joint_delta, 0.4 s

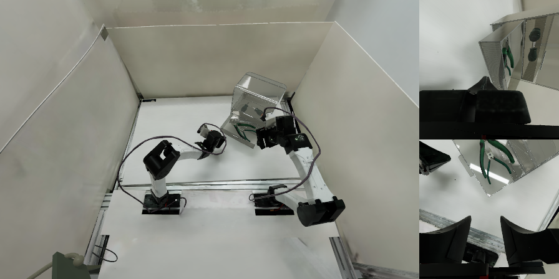R joints 8 60 66 -54 -10 -10, 252 -242 225, 61 27 -74, 39 -92 -1, 59. L joints -49 106 57 16 -22 -85, 358 -47 95, 80 -33 -50, 31 -48 82, 0. Camera -182 20 954, 52 2 -85, 0 -100 -2

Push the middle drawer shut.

R498500500508499499501 L528587618472538524500
